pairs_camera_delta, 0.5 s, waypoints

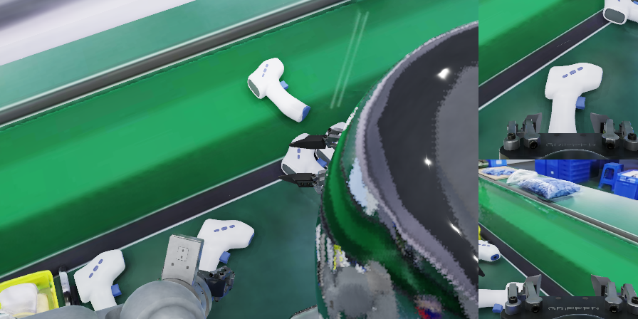R 79 2 957, -86 1 51, 30 -80 51, 61. L -54 167 973, 11 -6 99, 98 20 -10, 61. Camera 971, 0 -54 -84

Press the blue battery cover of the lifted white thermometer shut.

R: position x=+1 y=-1 z=-1 rotation rx=+0.2 ry=+0.0 rz=+0.1 grip=+1 | L: position x=+1 y=-8 z=-18 rotation rx=+0.2 ry=+0.1 rz=+0.0 grip=+1
